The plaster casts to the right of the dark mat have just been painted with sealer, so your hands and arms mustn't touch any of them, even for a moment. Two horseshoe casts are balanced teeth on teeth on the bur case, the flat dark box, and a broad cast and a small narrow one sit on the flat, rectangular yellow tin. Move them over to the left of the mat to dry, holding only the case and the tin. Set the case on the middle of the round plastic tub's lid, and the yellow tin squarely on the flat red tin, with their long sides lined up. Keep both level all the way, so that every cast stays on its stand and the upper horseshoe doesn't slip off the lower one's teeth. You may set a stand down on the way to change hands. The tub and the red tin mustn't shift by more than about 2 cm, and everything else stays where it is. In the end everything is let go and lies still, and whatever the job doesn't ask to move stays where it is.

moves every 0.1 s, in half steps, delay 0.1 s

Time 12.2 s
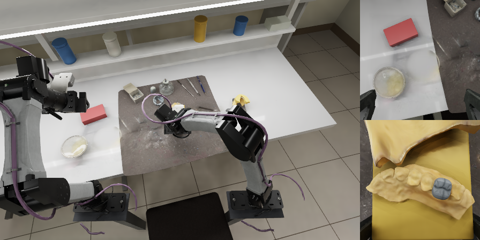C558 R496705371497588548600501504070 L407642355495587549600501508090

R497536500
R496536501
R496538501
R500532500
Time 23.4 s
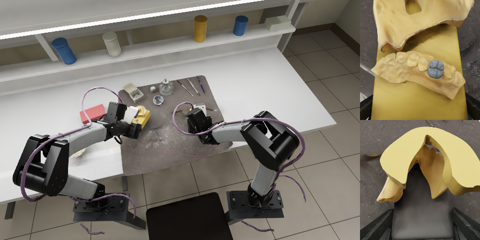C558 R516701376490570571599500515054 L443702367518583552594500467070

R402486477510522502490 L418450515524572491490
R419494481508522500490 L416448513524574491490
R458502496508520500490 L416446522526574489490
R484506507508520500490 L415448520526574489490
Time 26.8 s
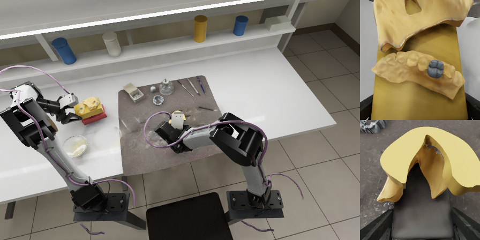C558 R495706371496565576600501505054 L377698386556576532546504411070

R506534497 L498546510493500496490
R507534496 L501534504
R509530495 L498526504
R506520495 L498520504
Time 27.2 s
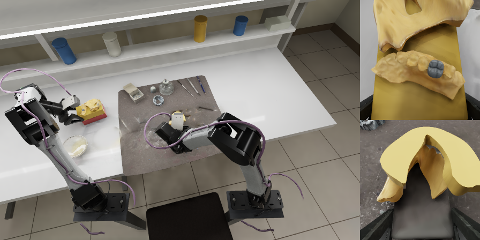C558 R496709370497566575600500505054 L377703386558576530546500411070

R499506499 L498518504
L500518503
L500518503
L501518501
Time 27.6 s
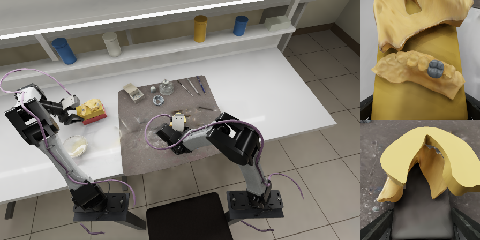C558 R496710370497566575600500505054 L376703387557576531546501411070

L501518501
L501516501
L503514500
L500510500
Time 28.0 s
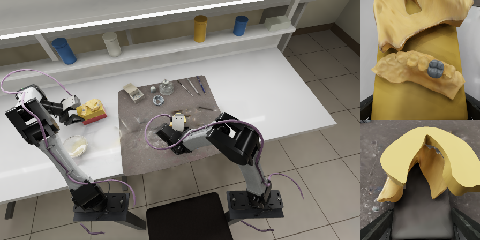C558 R496710370497566575600500505054 L377705387558576531546501411070

L499508499
L499508499
L499508499
L499508499
L499508499
L499508499
L499508499
L499508499
L499508499
L499506499
L499506499
L499506499
L499506499
L499506499
L499506499
R503500500500500500537 L499506499499500501521
R503498500500500500537 L499504499499500501521
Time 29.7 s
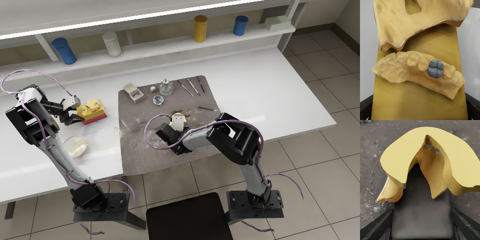C558 R496710370497566575600500505059 L377705387558575531546501411071

R501496499500500500531 L497500497499500501519
R502492496 L494486497
R502480482 L476462489
R504470466 L461450482
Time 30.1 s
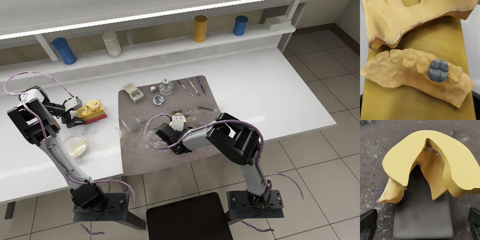C558 R495710370497566575600500505089 L377708387559575530546500411089

R506438451 L449420466500494503500
R506408437 L442400450500490503500
R531406446 L477392423497480500500
R556418461500504494500 L513382408499472501500
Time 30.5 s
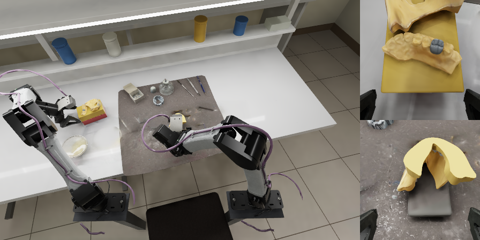C558 R493701364493566575600502507089 L371702384558575532549500413089

R607442476499506493500 L567380399501462504500
R649462480498506489500 L589382411508452512500
R677476487498504489500 L612410438512448513500
R674478492497498491500 L621436465514448512500
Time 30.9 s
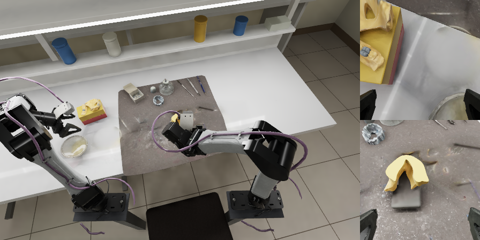C558 R508690361496565576600503503089 L385691365554576537563493423089

R661482493496494493500 L630458493517450509500
R652484495496490496500 L630470507517450506500
R639488493497486497500 L627474515515446505500
R630492490496484496500 L622474522515440505500
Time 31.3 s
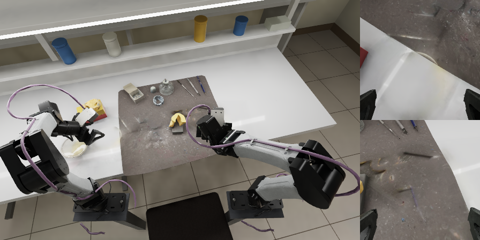C558 R538685362501565576600502497089 L413689357545577545575495434089

R591498489496480496500 L620472525514436503500
R558504489495478494500 L617470528516430502500
R517518484492476494500 L614470533518424499500
R499524482490480495500 L614470533519420496500
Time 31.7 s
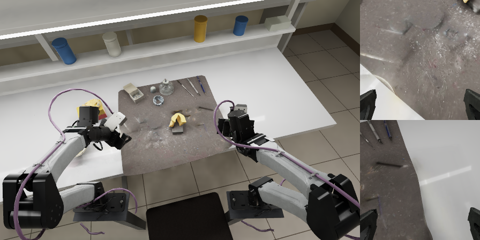C558 R556681363501563577600501498089 L444693353534580550584498445089

R489522483492484497500 L614468536520416495500
R492518486493488498500 L615464537523414492500
R495516486496492498500 L620456543527414491500
R496516487496494498500 L630442551532416487500
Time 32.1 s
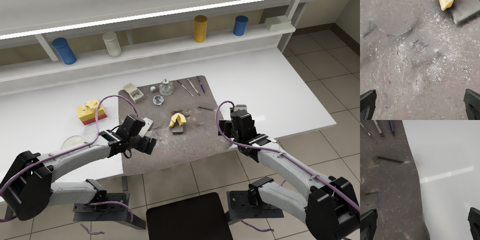C558 R556682362498565576600500502089 L469698349516583553594504465089

R498512489497494500500 L631450555533418483500
R497506494 L624470550529422484500
L583496553524434488500
L549512555523448489500
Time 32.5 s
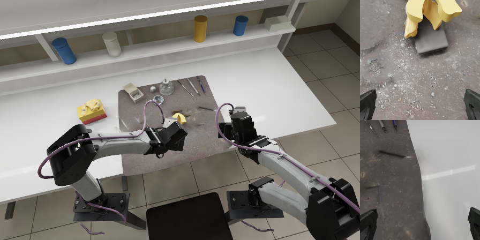C558 R555683361496566575600500505089 L494701353502579561600504492089

L511508556520464492500
L500498555520474492500
L503472550522482488500
L506456547522486488500
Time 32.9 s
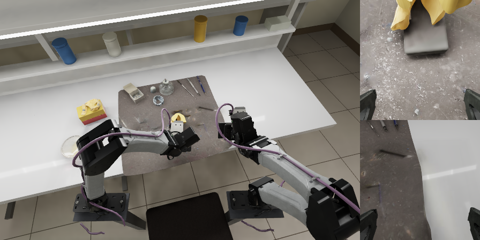C558 R555684360496566575600500505089 L495711356494579561600506502089

L507448540520488489500
L503450535519490491500
L502452534517490492500
L502452534517490492500
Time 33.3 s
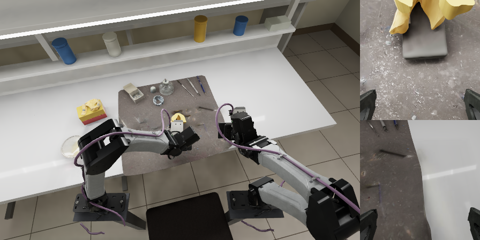C558 R555684360496566575600500505089 L495710357495578563600504504089

L502454531516492493500
L505460523513494493500
L504470513509496495500
L503478506504498496500
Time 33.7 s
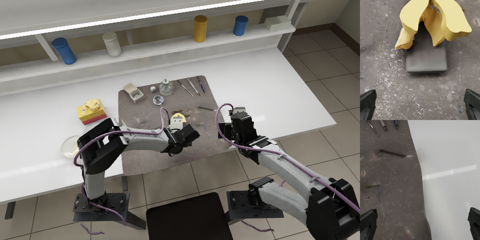C558 R555684360496566575600500505089 L495706361493574567600502507089

L503488500
hold
L500502497
L499504496
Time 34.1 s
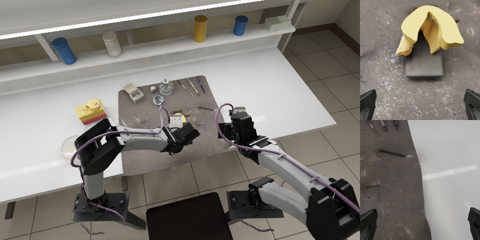C558 R555684360496566575600500505089 L496704362494573568600500508089

L499504496
L500504497
L500504497
L500504497
L500504497
L500504497
hold
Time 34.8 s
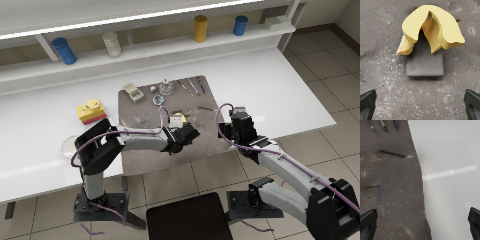C558 R555684361496566575600500505089 L495704362494573568600501508089

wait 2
L508510509
L518516519
L519530532
L512548539
L500558538
L499554537
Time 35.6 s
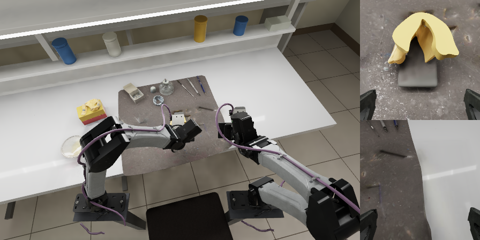C558 R555684361496566575600500505089 L497706366494573568600500510089

L503544533
L505540531
L506532521
L507526513
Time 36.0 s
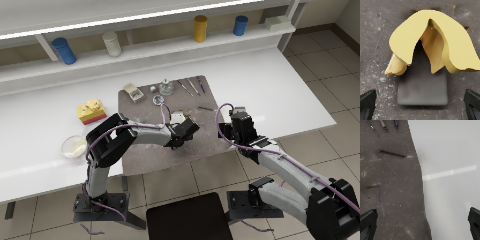C558 R555684361496566575600500505089 L496711370493573568599500510089

L508520506
L506518503
L501518501
L500510500
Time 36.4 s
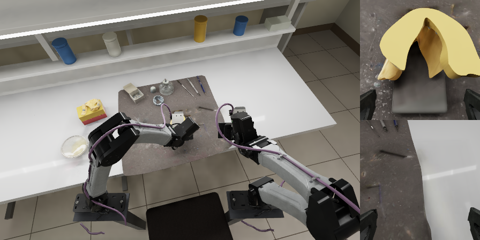C558 R555684361496566575600500505089 L497713371494573568600500508089

L499504501
hold
hold
hold
